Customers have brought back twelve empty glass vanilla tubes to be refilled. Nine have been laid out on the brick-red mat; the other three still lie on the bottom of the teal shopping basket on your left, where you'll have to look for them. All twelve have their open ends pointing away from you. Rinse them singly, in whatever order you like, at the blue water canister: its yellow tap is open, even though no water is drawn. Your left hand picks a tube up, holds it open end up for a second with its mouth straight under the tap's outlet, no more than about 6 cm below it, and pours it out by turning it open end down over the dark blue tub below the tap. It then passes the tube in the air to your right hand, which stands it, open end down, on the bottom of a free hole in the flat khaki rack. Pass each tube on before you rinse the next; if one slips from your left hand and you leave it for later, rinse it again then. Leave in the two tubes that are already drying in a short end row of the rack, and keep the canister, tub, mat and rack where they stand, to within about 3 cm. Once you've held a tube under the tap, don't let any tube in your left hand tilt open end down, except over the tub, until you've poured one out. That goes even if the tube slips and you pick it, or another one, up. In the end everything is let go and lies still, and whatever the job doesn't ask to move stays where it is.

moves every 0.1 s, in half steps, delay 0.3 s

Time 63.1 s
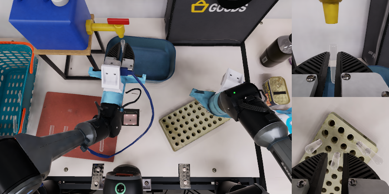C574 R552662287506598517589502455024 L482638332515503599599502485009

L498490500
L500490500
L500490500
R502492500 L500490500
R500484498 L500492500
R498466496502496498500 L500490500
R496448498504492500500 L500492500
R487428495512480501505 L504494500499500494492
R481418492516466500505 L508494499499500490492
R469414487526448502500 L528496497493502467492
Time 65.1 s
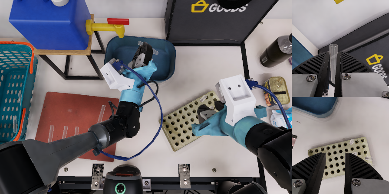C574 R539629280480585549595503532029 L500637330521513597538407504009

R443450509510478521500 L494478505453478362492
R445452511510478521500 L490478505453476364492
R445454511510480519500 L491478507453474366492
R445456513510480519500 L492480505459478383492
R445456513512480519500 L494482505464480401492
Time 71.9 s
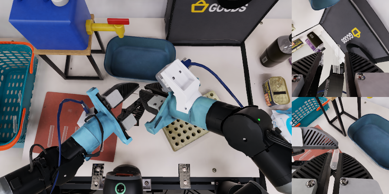C574 R498620288433561542566523571009 L496626290566524571455437563031

R512498501 L491496495502500502500
R522494502500500498491 L485496489
R556502497493508493491 L472508483506506518500
R588510492487516487491 L462524478509510531500
R629532482476534478491 L452546478516520559500
R656554473467548469491 L444562485521526576500
R676574465458562462491 L443576491523536592500
R687582462456570458491 L443582493524546602500
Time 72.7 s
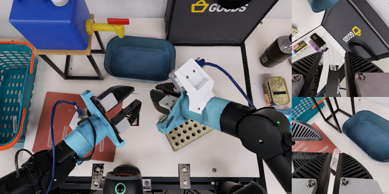C574 R509620287439566544572524565009 L490626287566529569467428561031

R675594461452576460491 L443580497520556607500
R661600463450578461491 L442578499516562607500
R624604470455568470491 L442582499508572608500
R596608477460558478491 L438588500500576608500
R561592486471538487491 L436588498490584607500
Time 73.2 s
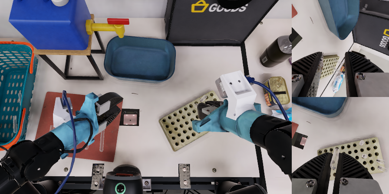C574 R543635280480589540597514519009 L478640285555562556538421548031

R538576496481524492491 L434586498482588606500
R521548506492512497491 L436582500471584593500
R515530507498506496491 L438578502466578582500
R511516505 L452566505465558560500
R508510503 L462554506468540541500
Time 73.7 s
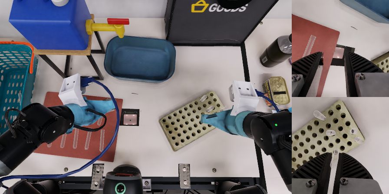C574 R555652276497597524599506490009 L467656285523594526596474508031

R508508503 L474538506476520522500
R508508503 L482526506483508512500
R508508501 L490516503491502507500
R508506501 L494510501494500505500
R508506501 L496508500
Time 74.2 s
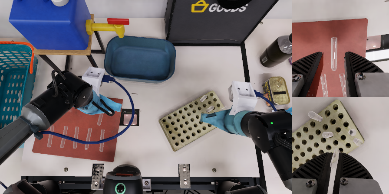C574 R555653277497597525599505490009 L461665287501600504598499482031

R508506501 L496506498
R508506501 L496506498
R508506501 L496506498
R506506501 L494508499
R506504501 L494508499
R506504501 L496506498
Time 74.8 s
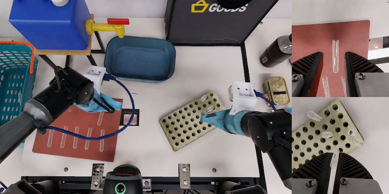C574 R555654277498597524599505490009 L461666287501600503598499482031

R506504501 L496504498
R504504502 L496504498
R506504501 L496504498
R504504502 L496504498
R504502502 L496504498
R504502502 L498504498
R504502500
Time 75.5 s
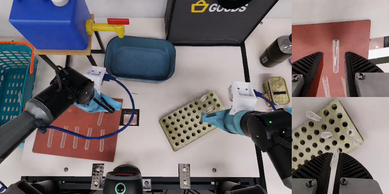C574 R556654277498597524599504490009 L461666287501600502598500482031

R504502500
R504502502
R504502502
R504502500
R504502502
R504502502
R506506501496502500491 L500504500
R510510501494504499491 L502510500
R508514499494502499491 L502522502500502500500
R504516498492502499491 L502532500
R502518498492500499491 L502538500
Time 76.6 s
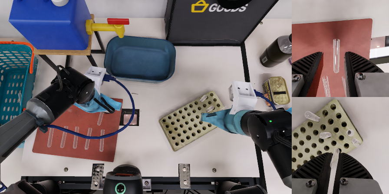C574 R557655277499597523599504488009 L460667287500600501598500482031

R502518498490500499491 L502538500
R500520500494500499491 L502530500
R498522504 L502522500
R496526504500498498491 L502516500502502498468
R498530500502498496491 L500512500502502500469
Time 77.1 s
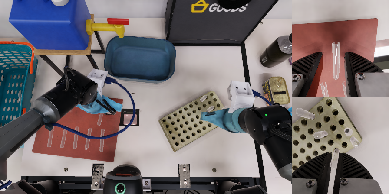C574 R557658276500598517599502488009 L460673287499600500598501482031

R500522498 L500508500502502500482
R500512500 L500508500502502500492
L500508500502502500492
L500508500502502500492
L500500500
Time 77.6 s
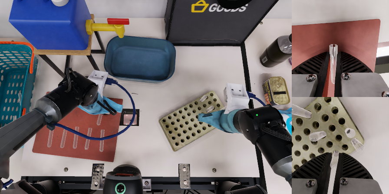C574 R557662277501598518599501488009 L460674287499600501598501482009

L500492498
L507470505514502499492
L511448511528502499492
L523420526551500485492
L532404537568498471492
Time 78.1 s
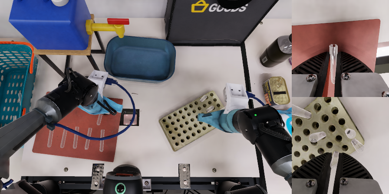C574 R557662277501598518599501489009 L461673287499600502598501481009

L543404546575498449492
L551406551576500431492
L553414551575504427492
L551418553576504429492
L553424547571506443492
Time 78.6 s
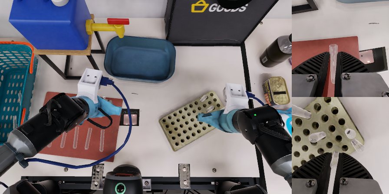C574 R557662277501598518599501489009 L466658293519589542597489478009

L536436537555500463492
L528432542560496472492
L524436560565486486492
L527438574570482495492
L521444596569472510492
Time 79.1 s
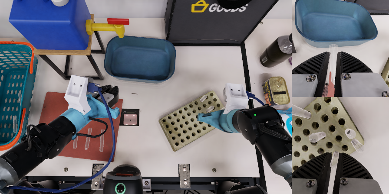C574 R557662277501598518599501489009 L475647302547552571588468465009

L513450611566462516492
L509452614558458519492
L506456604552456519492
L501464576540464514492
L499470552531472509492
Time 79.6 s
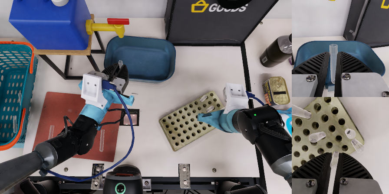C574 R557662277501598518599501489009 L481641321532519593595489470009

L494476527518484504492
L495480513512490499492
L496482504506494497492
L496484502506496497492
L498486502
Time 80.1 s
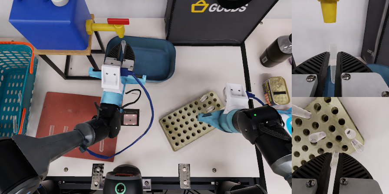C574 R557662277501598518599501489009 L482638331516504599599502484009

L498486500
L498486500
L498486500
L498486500
L498486500
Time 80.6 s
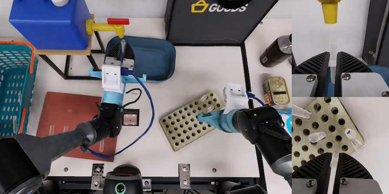C574 R557662277501598518599501489009 L482638332515503599599502485009

L498486500
L498486500
L498488500
L498490500
L498494500
L500496500
L500496500
L500496500
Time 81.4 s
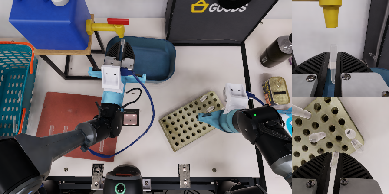C574 R557662277501598518599501489009 L482637332514502599599502486009

hold
hold
hold
hold
R502500500500500500517
R502500500500500500517
R500500500500500500513
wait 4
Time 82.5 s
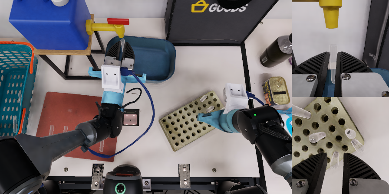C574 R557663277501598518599501489024 L482637332514501599599502486009

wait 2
R500490498
R500482498
R500462498502498502500 L506500499497502492492
R496444496504496502500 L512502499497502486492
R488424497512488501505 L534504497488506459492
R477414494518480502505 L554510493480508436492
R465408495528468503500 L571514489469510405492
R459406496535460505500 L577518489463508385492
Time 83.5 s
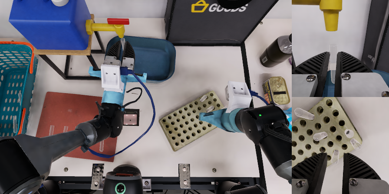C574 R556656277501598521600501490026 L483635332514500599599494486009

R453408496539456504500 L569518489456504374492
R449408497539454504500 L558518493453502368492
R447414497535458505500 L542516494451498368492
R446420499531462507500 L530508497451494366492
R446432501523468512500 L516500498451488368492
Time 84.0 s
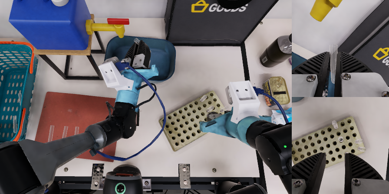C574 R549638277491590542599502517029 L497634330520507598564424493009

R444440505517472514500 L508494501451484368492
R442448507512474517500 L500492504451482368492
R442452507510476519500 L496492504451480366492
R442456507508478519500 L495494507452478370492
R443458509508480519500 L493494507452478372492
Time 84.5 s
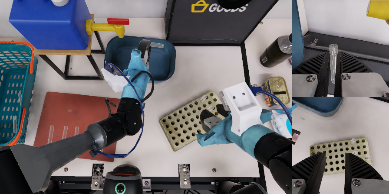C574 R539626278475582551592504538029 L501633329522518596475406523009

R443458511508480517500 L495496507460480391492
R443458511510480517500 L496496504465482409492
R445456511510480517500 L500502502476490440492
R445456511510480519500 L502504500484496463492
R443456511508480519500 L500504480493508491492
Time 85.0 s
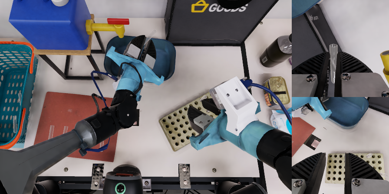C574 R528619279459576549585512551029 L499629331523526594412465532009

R443456511508480519500 L496504462499518508492
R445456511510480519500 L491502423508534525492
R445456511510480519500 L488502393514548537492
R447460511510482517500 L491500364520560544492
R449466511509484515500 L498500350527568548492
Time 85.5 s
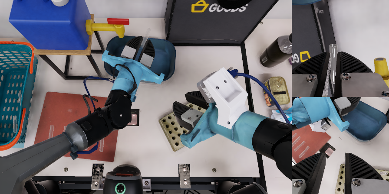C574 R517614280444570545575519563029 L497627326529527592410475536009

R453480512507488513500 L505502357528564544492
R457492514507492511500 L508504369528558540492
R463502514505496508500 L509508403519542528492
R469510511502498504500 L507512429514530523492
R478514506 L504516461507518515492
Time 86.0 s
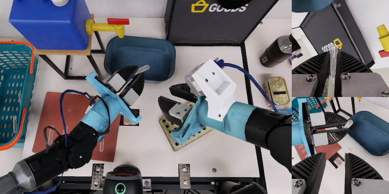C574 R509610283435563542567523570029 L495624299557522579441445559009

R486512505 L502518480503510512492
R492506503 L501518490499506508492
R494502503 L501520492499504506492
L501520494499504506492
L499518494497502506492
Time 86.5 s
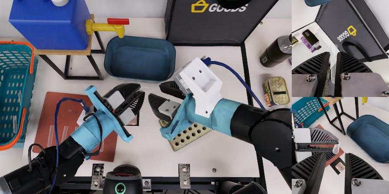C574 R504612285433562542566523571029 L496623291565521573452437561009

L500518496496502504492
L500518496496502504492
L500518496
L500518496499502506492
L500518496499502506492
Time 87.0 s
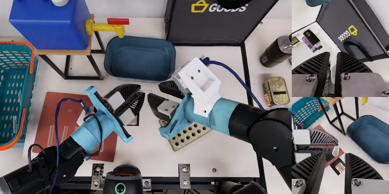C574 R504612285433561542566523571029 L496623291566521572453437562009

L500518496499502506492
L500518496499502506492
L500518496499502506492
L500518496499502506492
L500516496
L500512498
L500510498
L500508498
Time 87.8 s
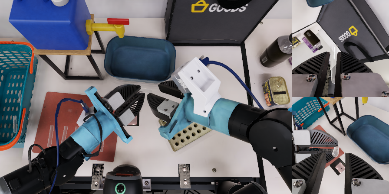C574 R504612285433561542566523571029 L495624290565522572453437562009

L500506500
L500506500
L500506500
L502504500
L500506500
L500506500
L500506500
L500506500
L500504500
L500504500
R496504500 L500506500
R492508503 L500506500
R485518507 L500506500
R479526512 L500504500
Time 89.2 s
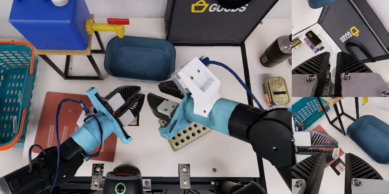C574 R504612285433561542566523571029 L496625290566523572454436562009

R477530514 L500506500
R475530514 L500504500
R481522510 L500504500
R485514507 L500504500
R492506505 L500504500
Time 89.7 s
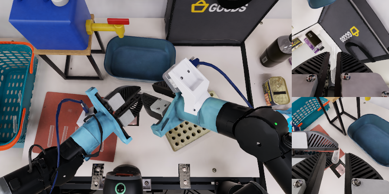C574 R500618287433562542566524571029 L496625290566523572454436562009

R496502502 L500504500
R500500500502498500471 L500504500
R500500500502498500471 L500504500
R500500500502498500483
R500498500502498500491
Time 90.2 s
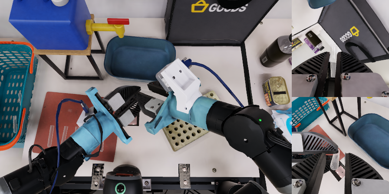C574 R498620288433561542567524571016 L496625290566523572455436562009

R500498500502498500491
R500498500502498500491
hold
hold
hold
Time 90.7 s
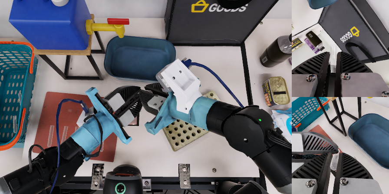C574 R498620288433561542566524571009 L495625290566523572455436562009

hold
L500502502498500500524
L500502502498500500524
L502500500498500500518
hold
L502496502
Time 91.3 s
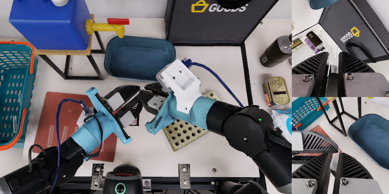C574 R498620288433561542566523572009 L496626290566524571455436563029

L500494504
L500494504
L502494502
L502494502
R510496501 L493492495
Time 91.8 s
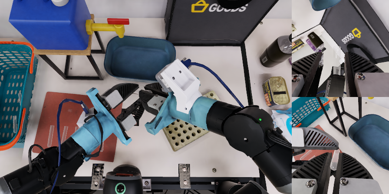C574 R498620288433561542566523572009 L495626290566525571456437563031

R518494502498502498491 L485492489504500502500
R541500506489510493491 L458502478512504519500
R561504510483518490491 L435512468517510535500
R590524514470536479491 L406534463530518561500
R608544514461548470491 L386552465538522581500
R622566515454566460491 L376566466543528598500
R626582516451576452491 L372572466544532608500
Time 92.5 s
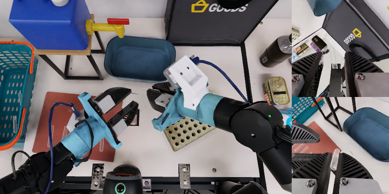C574 R506621289440568541573526564009 L486627285565530570469426560031

R618596513453580452491 L370576468537534615500
R605604508458576456491 L366576468529536618500
R581602502465562467491 L364578469511542619500
R558596501472548479491 L366576466497546621500
R538580498481530488491 L368570466473558613500
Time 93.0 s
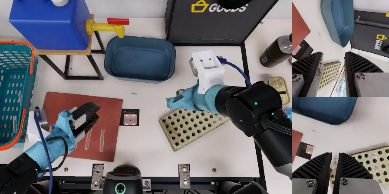C574 R529638291484593533598513513009 L460641279549554569540416538031

R524566498487518493491 L364568469452562607500
R514542503496508496491 L372570468432566587500
R511528505 L384568467420564568500
R509516505 L411560474432550545500
R508510503 L434550482446538527500
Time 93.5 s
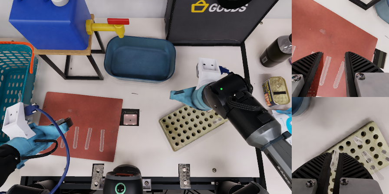C574 R536652291498598521599504490009 L432656272514591539595477519031

R506508503 L461534490469520513500
R506508501 L478522496486510505500
R506508501 L490510499
R506506501 L494504501
R506506501 L496504502
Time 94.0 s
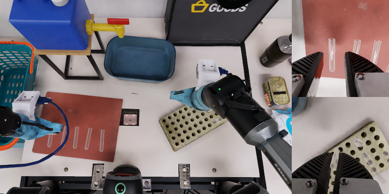C574 R536653291498598521599504490009 L420666268501600502600499499031

R506506501 L496504502
R506508501 L496504502
R506506501 L496502502
R506506501 L496502502
R506506501 L496502502
R506506501 L496502502
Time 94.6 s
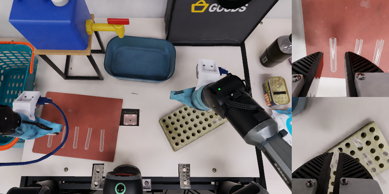C574 R536654291499598522599503490009 L420667268501600501600499498031

R504506502 L496502502
R504504502
R504504502
R504504500
R504504500
R504504502
R504504502
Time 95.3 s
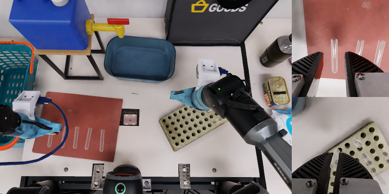C574 R536654291499598521599503490009 L420667269501600502600499498031

R504504502
R506508501498502498491 L500506498
R510512501 L500512498
R508516501496502496491 L500522500
R506518499494502497491 L498530500
R504520498494502497491 L498532502
R504518500494500497491 L500532502
R502520502 L500524502
R500522504 L500518502
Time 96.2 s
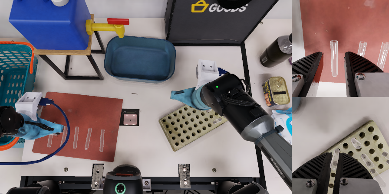C574 R537657291501598518599501489009 L419671268501600501600499498031

R498524504 L500510500500500500469
R500528500502500502491 L500508500500500500469
R502520498 L498508500500502502481
R502512498 L494508499500502502492
R502504500 L494508499500502502492
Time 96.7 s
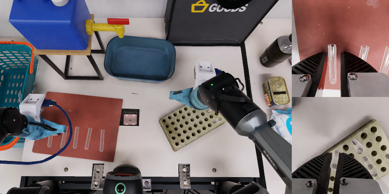C574 R537661291501599517599501489009 L420674269502600502600498498009

L494508501500502502492
L494502501
L494494501
L505476508509504505492
L515458515517506508492
